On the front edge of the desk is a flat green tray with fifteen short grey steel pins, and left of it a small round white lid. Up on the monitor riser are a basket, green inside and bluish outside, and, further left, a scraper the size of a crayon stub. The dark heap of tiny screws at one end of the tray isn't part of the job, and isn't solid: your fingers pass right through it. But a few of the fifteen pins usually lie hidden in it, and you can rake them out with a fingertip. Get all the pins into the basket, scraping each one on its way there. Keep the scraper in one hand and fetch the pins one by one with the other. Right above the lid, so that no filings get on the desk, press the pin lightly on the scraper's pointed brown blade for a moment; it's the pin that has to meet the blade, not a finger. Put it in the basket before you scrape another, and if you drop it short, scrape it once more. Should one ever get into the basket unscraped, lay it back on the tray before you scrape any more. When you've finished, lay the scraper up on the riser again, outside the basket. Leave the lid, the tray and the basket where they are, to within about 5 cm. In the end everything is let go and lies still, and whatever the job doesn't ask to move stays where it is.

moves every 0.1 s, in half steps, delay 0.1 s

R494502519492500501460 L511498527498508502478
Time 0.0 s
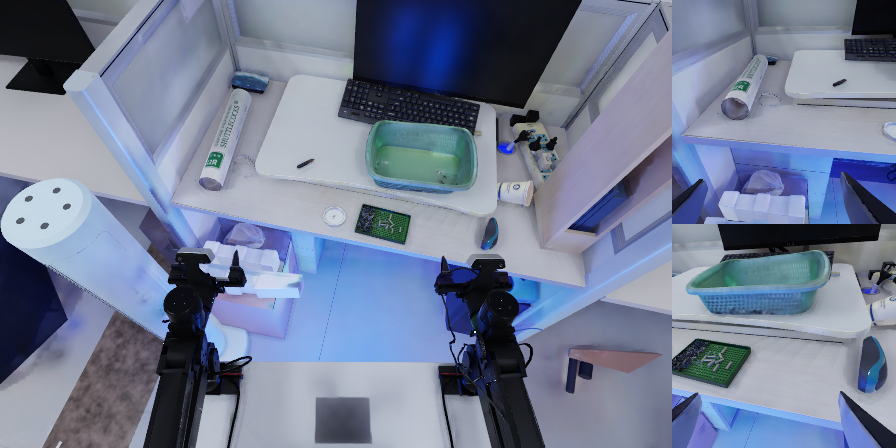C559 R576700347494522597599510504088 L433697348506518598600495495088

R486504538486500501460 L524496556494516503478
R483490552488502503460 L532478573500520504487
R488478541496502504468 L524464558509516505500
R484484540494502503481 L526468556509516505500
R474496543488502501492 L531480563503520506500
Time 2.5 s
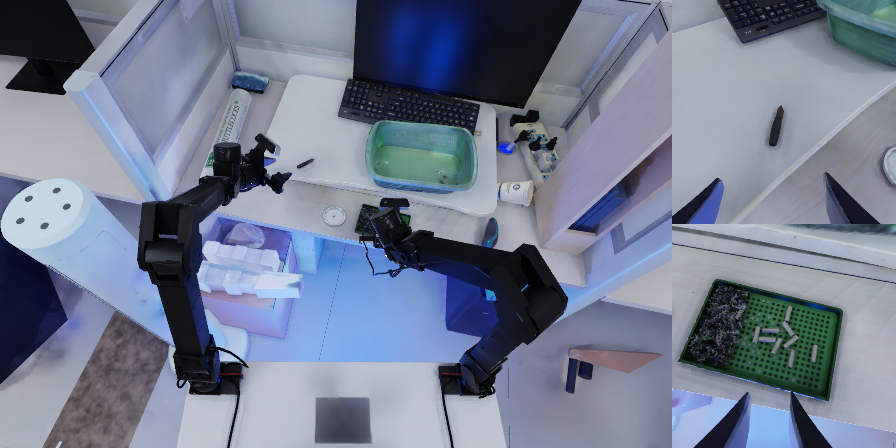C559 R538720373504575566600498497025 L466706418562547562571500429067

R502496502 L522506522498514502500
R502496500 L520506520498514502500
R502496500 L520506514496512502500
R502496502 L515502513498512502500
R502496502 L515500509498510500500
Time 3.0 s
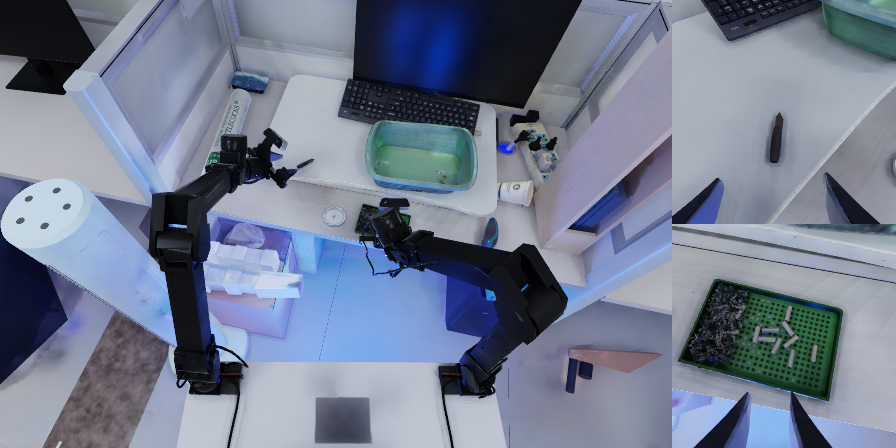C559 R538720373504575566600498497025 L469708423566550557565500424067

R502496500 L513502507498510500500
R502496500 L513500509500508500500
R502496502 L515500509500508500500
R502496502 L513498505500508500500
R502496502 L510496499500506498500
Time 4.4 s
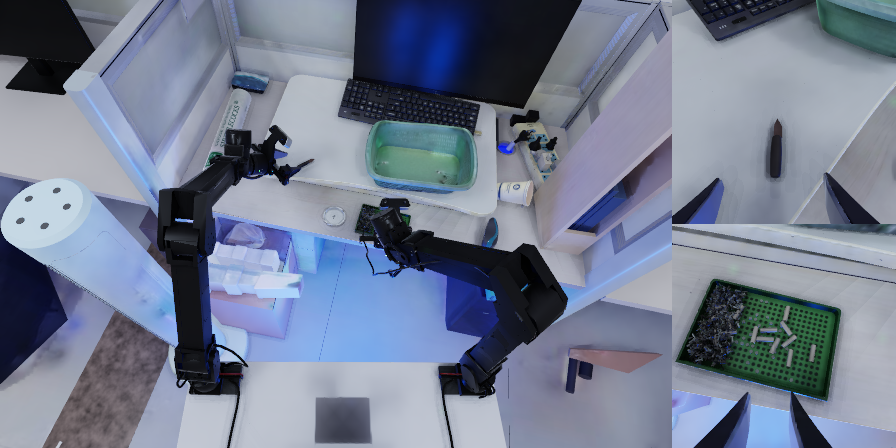C559 R538719373504575566600498496025 L471710426569551552561498421067

L502496500
hold
hold
hold
R503506508496506504487 L515514513500504500465
R507512513495512507487 L527528523500506500465
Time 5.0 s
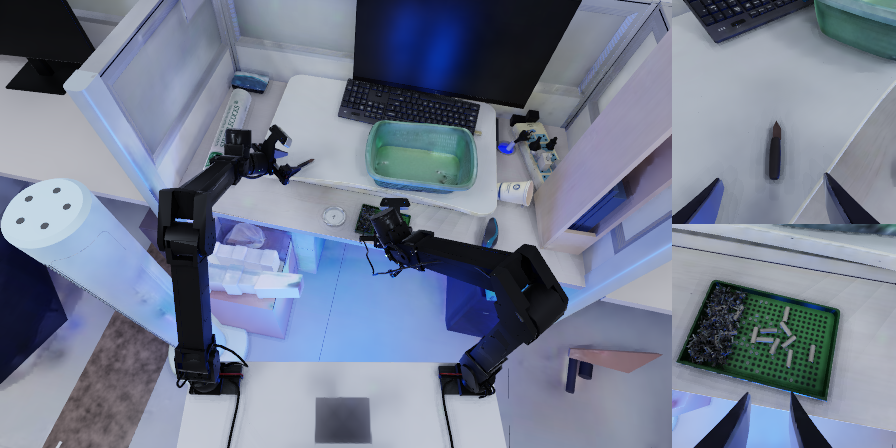C559 R538719374504575566600498495020 L472709427569550552561499421054

R507518513495512507493 L530538523500508502478
R507520507493510507500 L526532517498506502495
R502514504494506505500 L513516511
R503518506494506505500 L509512505
R505522508494506503500 L506514503
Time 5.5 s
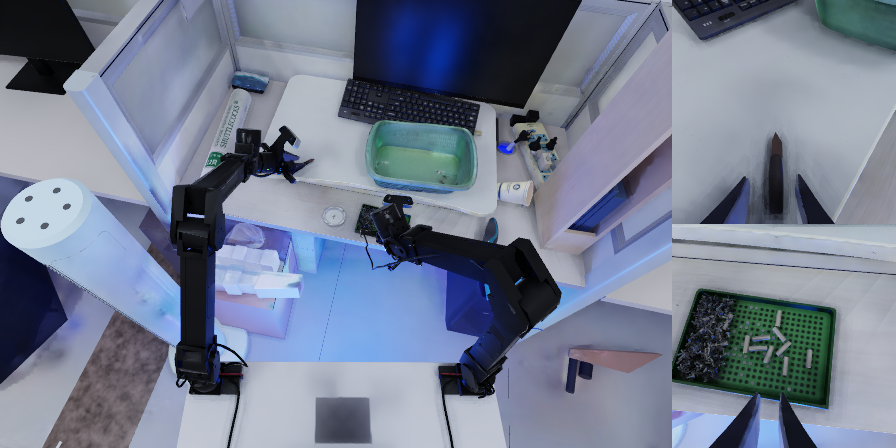C559 R539721376507577563599502487013 L477716431571551549558499418032

R507522507494506503500 L507514505
R505518508494504503500 L507512505
R503518508494504503500 L505510506
R503520506494506503500 L505510506
R503520506494506503500 L505510506
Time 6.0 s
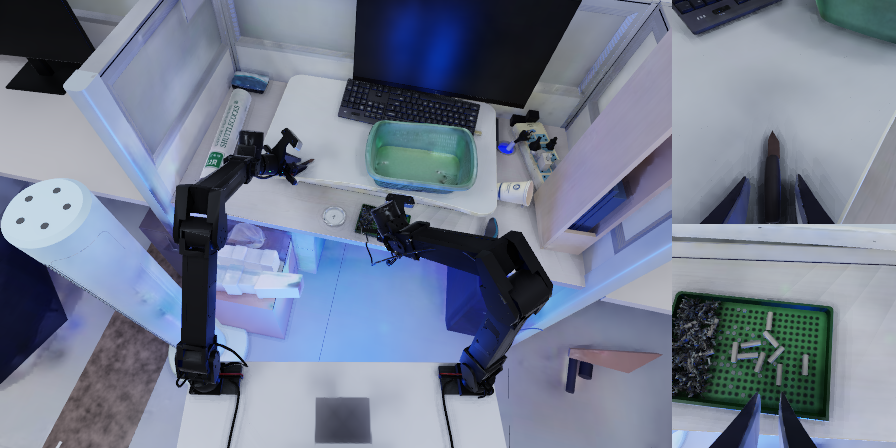C559 R541725378509579561598502482013 L478718431571551548557498418032

R502516504494504503500 L505508506
R502510500 L503504506
R500508498 L500504504
R500508498 L500504502
R500506498 L500504502
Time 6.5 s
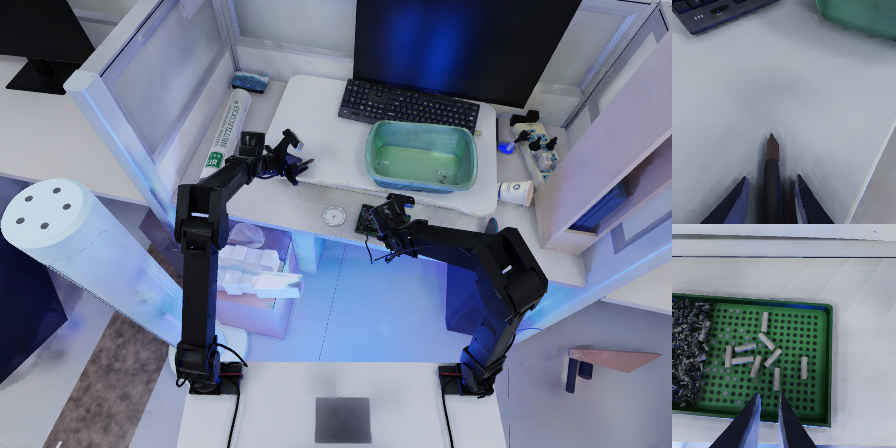C559 R541726379510580559598502480013 L478719431571551548557499418032

R500506498 L498504502
R500506498 L498504502
R500506498 L498504502
R500506498 L500504502
R500506498 L498504502
R500504498 L500504502
hold
L500504502
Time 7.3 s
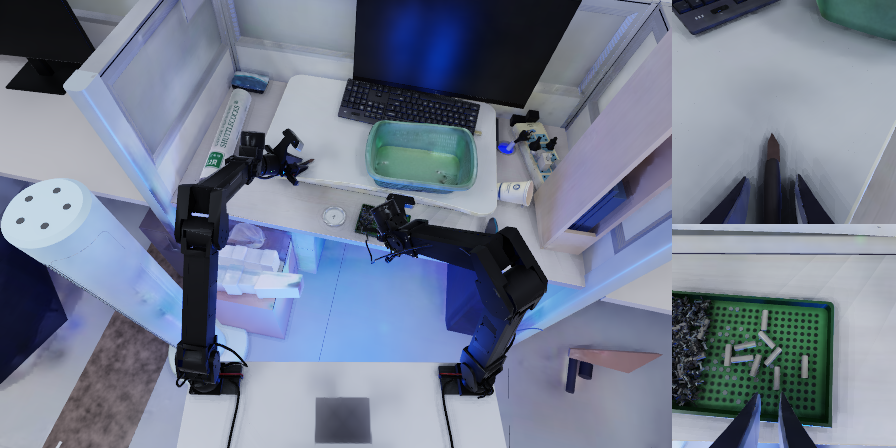C559 R541727379510580559598503480013 L478719432571551549557499418032

L500504502
L500504502
hold
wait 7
R505520510498502496500 L498502500500500500469
R512540519493506495500 L498502498500500500469
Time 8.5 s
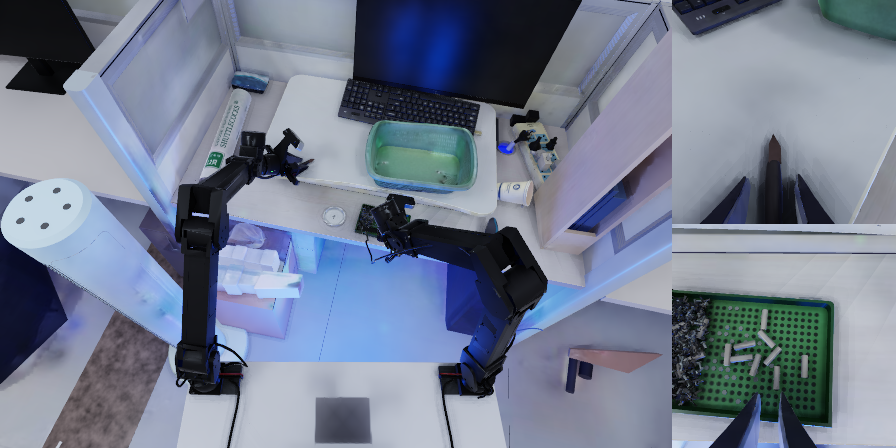C559 R541728379510581558598502480013 L478719432570551550558500418018

R510528517496504496500 L500502496500502498483
R503504512 L500502496498502498491
L487476487498502498491
L473452477498502498491
L473446475
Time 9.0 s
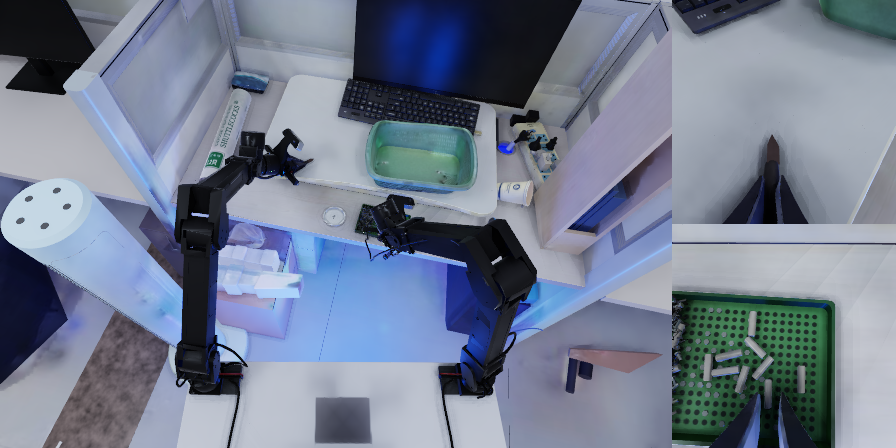C559 R543732381513582556598500478013 L477718430570553548558497418011

L501454466515516490491
L525476449524528483491
L542486435530536479491
L548478435534538474491
L546470437535538472491
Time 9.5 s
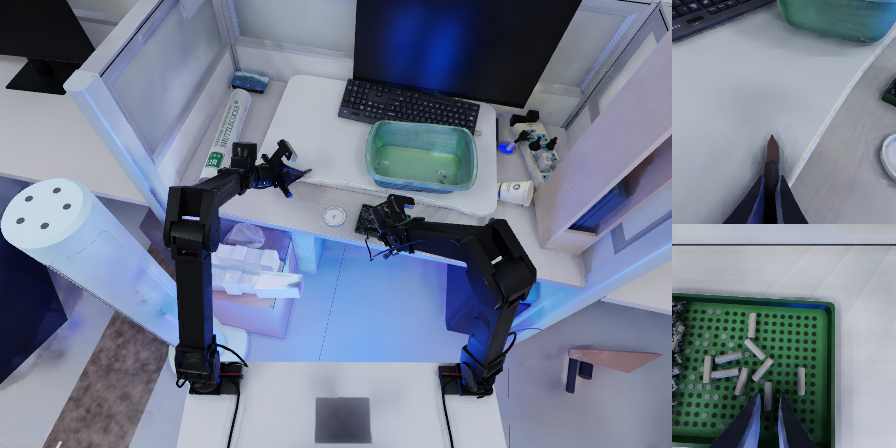C559 R543732381513582556597500478013 L479718418581541542545500411011

L545472433533538470491
L532472455524526479491
L531476453520524480491
L531486445518524478491
L532490442516526478491
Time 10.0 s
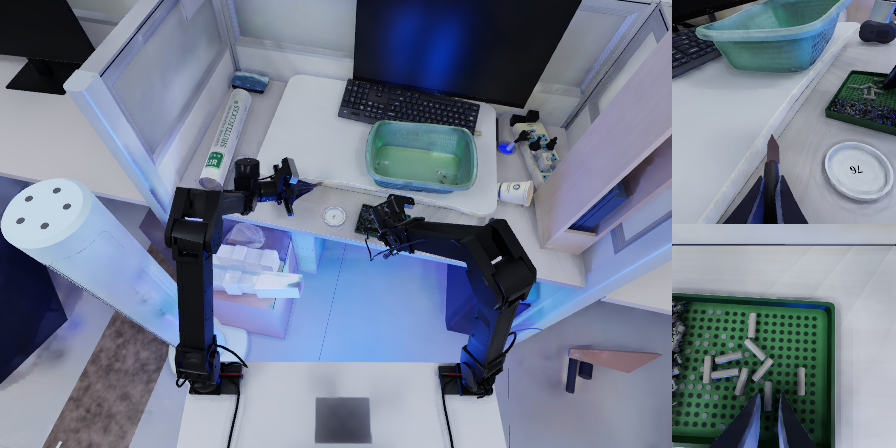C559 R543732381513582556597500478013 L487717406593521530529508405011

L527496451510522483491
L520502462505516487491
L517506466501514492491
L515504470501512494491
L511502475503510494491
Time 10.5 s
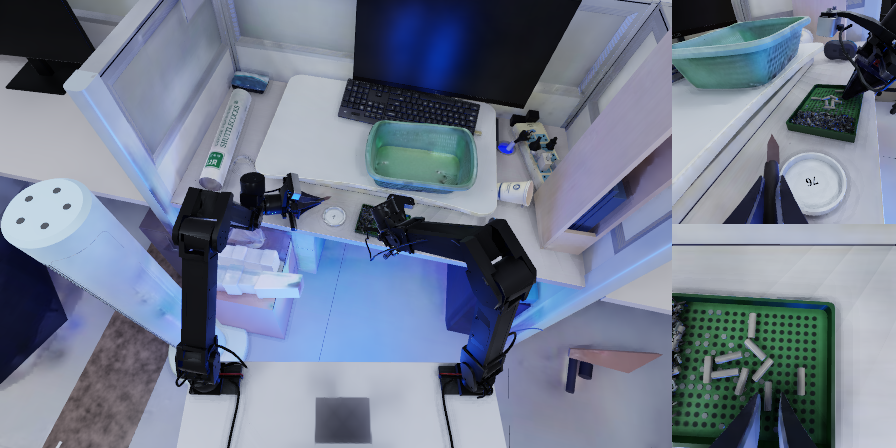C559 R543732381513582556597500478013 L492720398597513521520508402011

L510500479503510494491
L508498481501508494491
L508496481501508494491
L508498479503508494491
L508498481504510496491
